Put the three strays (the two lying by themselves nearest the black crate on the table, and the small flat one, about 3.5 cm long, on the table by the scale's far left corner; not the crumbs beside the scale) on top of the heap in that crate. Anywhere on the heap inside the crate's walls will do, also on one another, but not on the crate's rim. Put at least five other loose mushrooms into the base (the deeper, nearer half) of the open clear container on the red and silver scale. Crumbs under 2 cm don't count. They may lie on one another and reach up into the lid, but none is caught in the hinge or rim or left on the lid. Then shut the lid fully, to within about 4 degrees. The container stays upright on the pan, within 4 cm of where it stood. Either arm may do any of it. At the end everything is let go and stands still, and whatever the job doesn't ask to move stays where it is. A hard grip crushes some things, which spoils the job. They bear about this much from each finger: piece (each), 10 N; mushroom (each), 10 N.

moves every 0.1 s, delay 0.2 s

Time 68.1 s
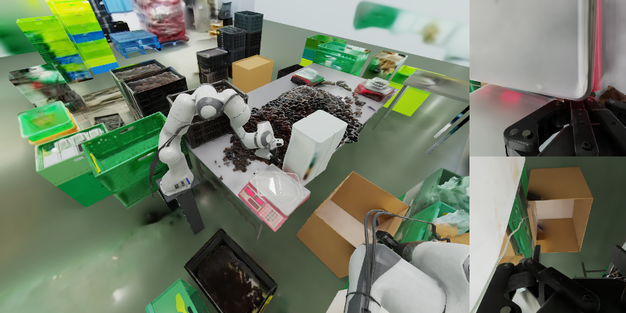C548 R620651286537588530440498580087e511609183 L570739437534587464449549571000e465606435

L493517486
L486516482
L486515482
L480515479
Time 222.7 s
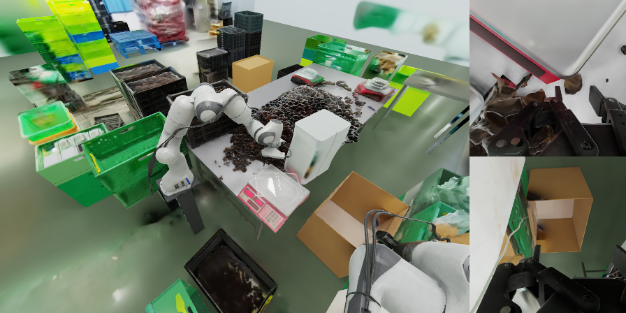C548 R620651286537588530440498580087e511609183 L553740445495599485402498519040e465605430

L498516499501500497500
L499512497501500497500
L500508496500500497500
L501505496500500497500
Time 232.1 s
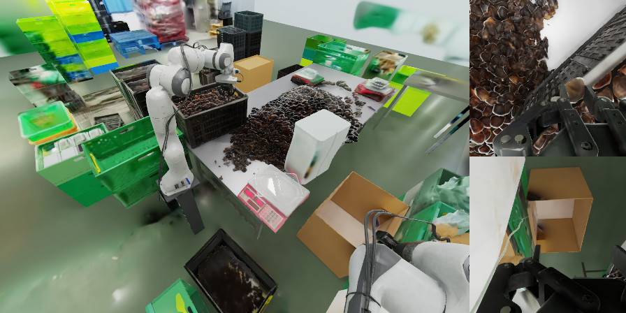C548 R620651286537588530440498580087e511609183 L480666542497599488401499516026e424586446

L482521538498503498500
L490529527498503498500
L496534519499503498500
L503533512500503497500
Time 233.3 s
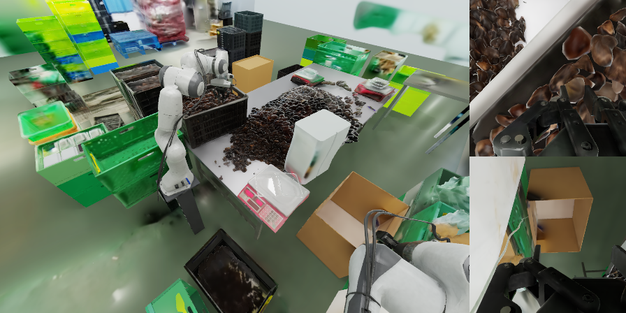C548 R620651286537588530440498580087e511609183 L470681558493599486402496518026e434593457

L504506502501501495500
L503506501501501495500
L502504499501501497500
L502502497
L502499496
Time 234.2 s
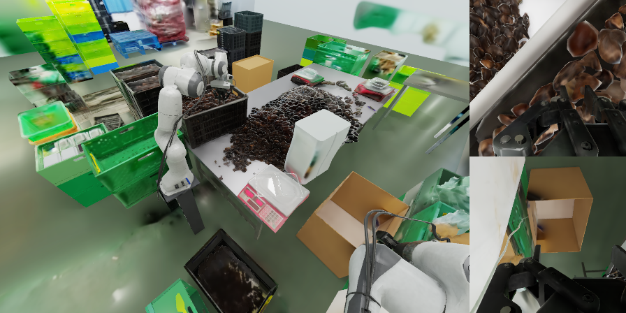C548 R620651286537588530440498580087e511609183 L471683559497599487402500519026e433593457

hold
hold
hold
hold
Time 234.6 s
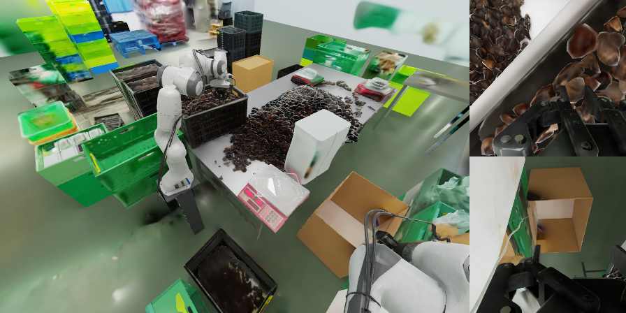C548 R620651286537588530440498580087e511609183 L471682558498599487402501519026e432592456

hold
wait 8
L501500501500500500512
L501500501500500500512
L501500501500500500509
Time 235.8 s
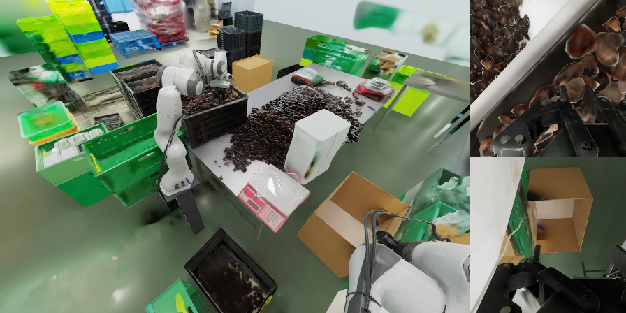C548 R620651286537588530440498580087e511609183 L471682558498599487402500519028e432592456

hold
hold
hold
hold
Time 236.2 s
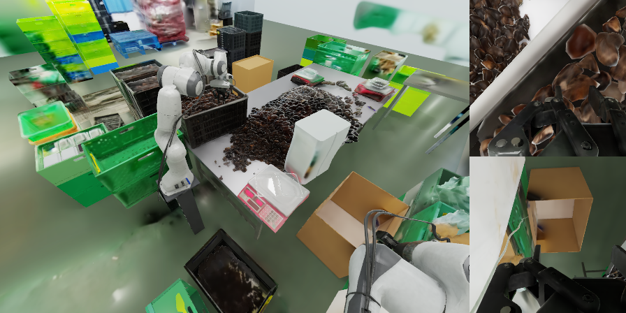C548 R620651286537588530440498580087e511609183 L471682558498599487402500519039e432592456

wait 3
L501492501
L501483501
L501470497
L501460492
L502458477
L504459465497502501500
L509470446497505500500
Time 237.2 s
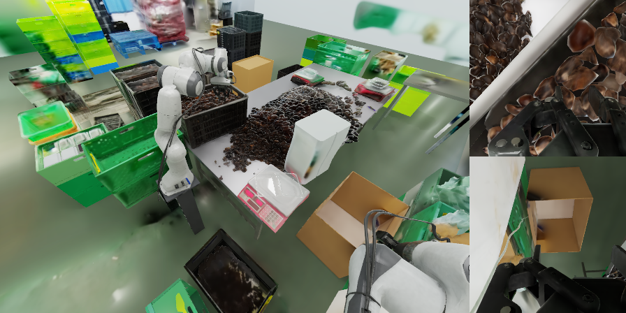C548 R620651286537588530440498580087e511609183 L472676560498599489402500519039e432592455

L512480432498508500500
L514493417498511500500
L513501406497513499500
L511512402498514498500
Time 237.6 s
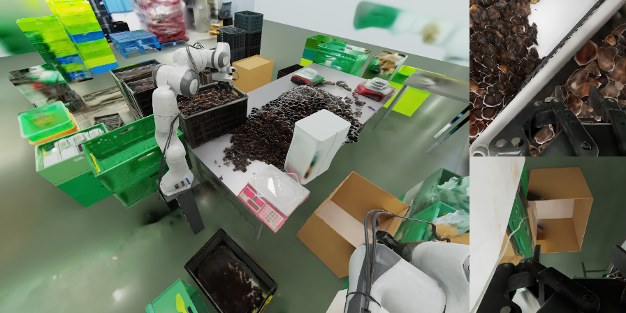C548 R620651286537588530440498580087e511609183 L477667550496599490403499524039e427588450

L509520404499515497500
L505533407500516497500
L501541411500517497500
L499549415500518497500
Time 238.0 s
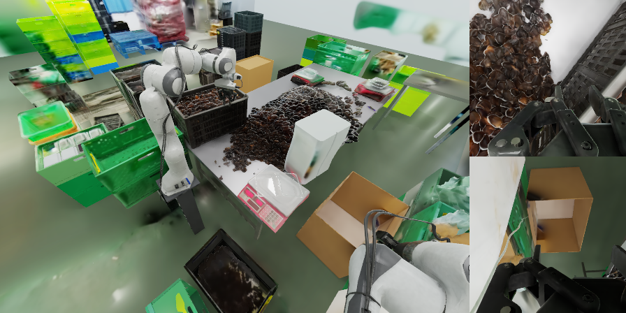C548 R620651286537588530440498580087e511609183 L484670526494599488407499537039e417584439

L497552418500519497500
L497553420500519497500
L497553421500520498500
L497553422500521498500
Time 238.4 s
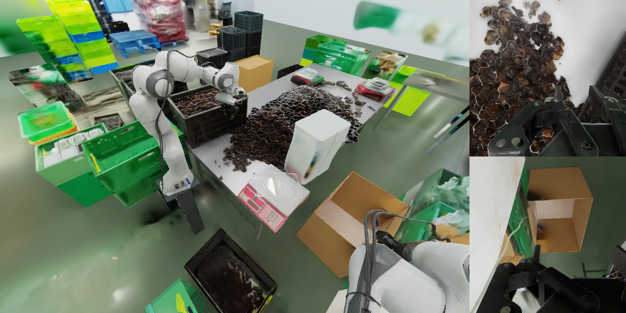C548 R620651286537588530440498580087e511609183 L487683504492599489414499552039e408582432

L497552424499521498500
L497552425499520498500
L497551426499520497500
L498550428499518497500
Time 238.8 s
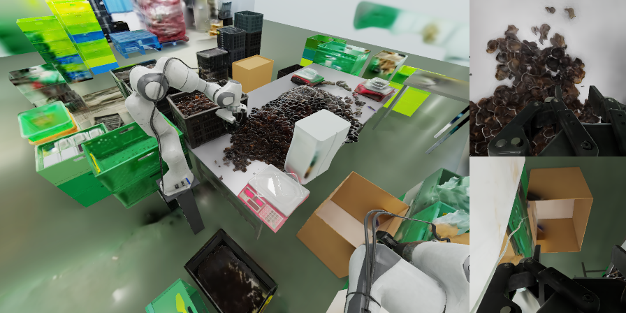C548 R620651286537588530440498580087e511609183 L489699483490599491425499566039e405582429

L498548429498516497500
L498543436497514498500
L498540443497511499500
L498535453497509499500
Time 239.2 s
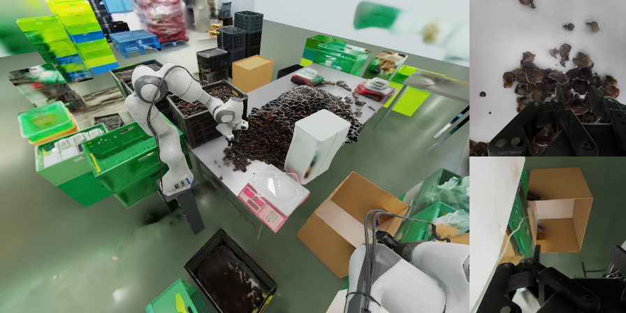C548 R620651286537588530440498580087e511609183 L490714463490599493438499578039e407582428

L498531461498507499500
L498525470498505500500
L497519477498504500500
L496513485
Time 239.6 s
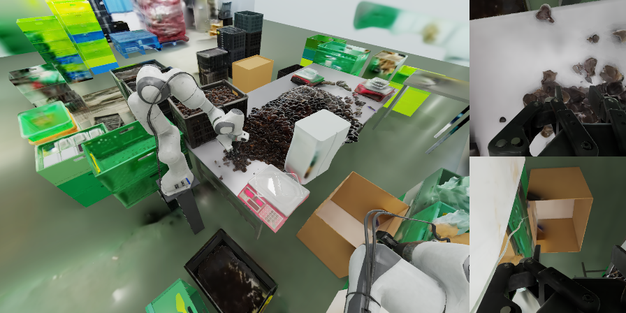C548 R620651286537588530440498580087e511609183 L491723450490599493445500583039e411582428

L495508490
L495505492
L495504493
L495504493
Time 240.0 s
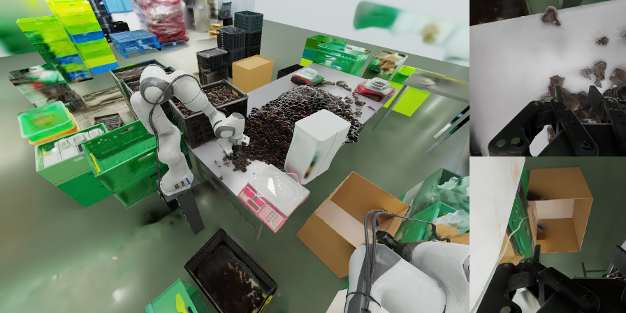C548 R620651286537588530440498580087e511609183 L491726447489599493447500585039e414582428

L494504493
L495503493
L496502495
L497501498
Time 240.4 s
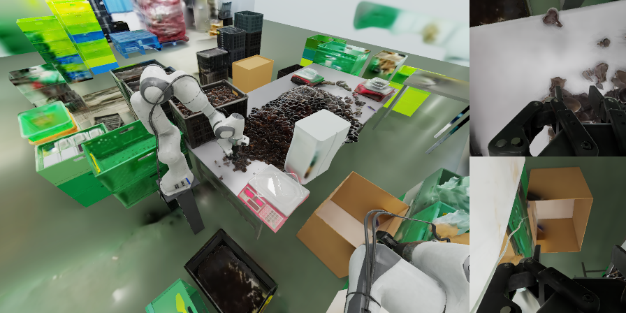C548 R620651286537588530440498580087e511609183 L491726446489599493447501585039e414582428

L499499500
hold
L500498501
L500498501
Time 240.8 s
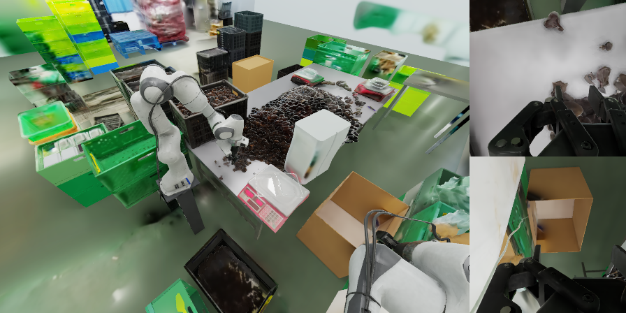C548 R620651286537588530440498580087e511609183 L490727445489599492447501585039e414582428

L500498501
L500498501
hold
hold
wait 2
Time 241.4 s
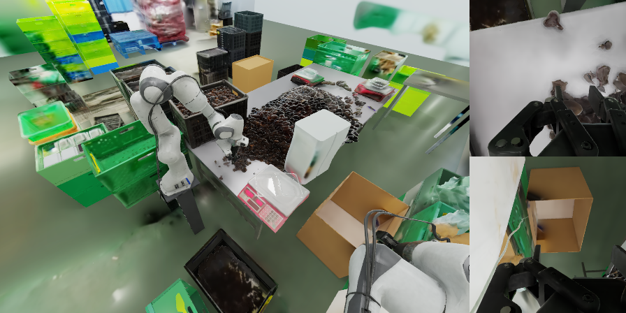C548 R620651286537588530440498580087e511609183 L490727445490599492447502585039e414582428

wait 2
L498502501500504500500
L497503502500508499500
L496505504499515498500
L496507507499521496500
L496508508499527495500
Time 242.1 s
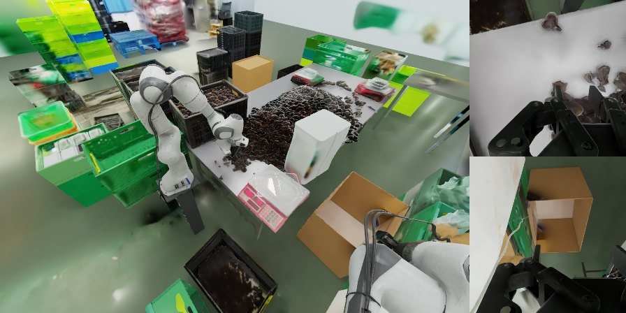C548 R620651286537588530440498580087e511609183 L490727445490599492451502587039e414582428

L496509509500532495500
L496509509500535494500
L496509509501537494500
L496509510501538495500
